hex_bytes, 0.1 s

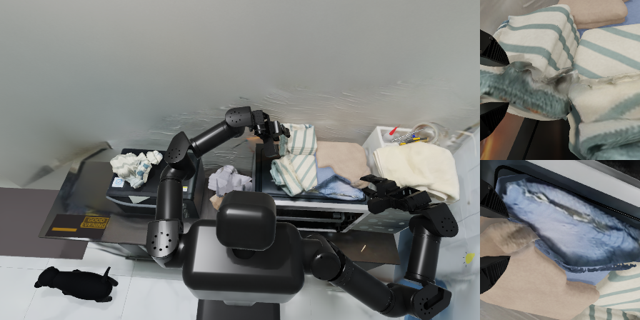R 552 993 496, -26 73 63, -29 -68 67, 44. L 216 967 725, 55 77 32, -82 57 4, 42. Camera 1421, 2 85 52, 100 -2 0

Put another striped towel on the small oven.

7FB8077FB800800800FFF7FD8027FB800800800FFF
